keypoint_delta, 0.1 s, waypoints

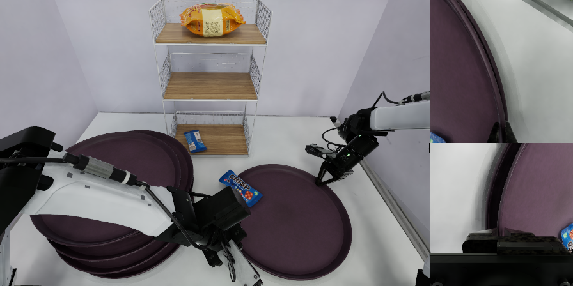R 340 549 435, -52 84 -16, -71 -53 -46, 9. L 62 552 234, 51 85 14, -73 51 -47, 6. Camera 589, 1 66 75, 100 -1 0

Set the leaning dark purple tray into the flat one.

R502496501496498502508508510 L498494505511494506501499501
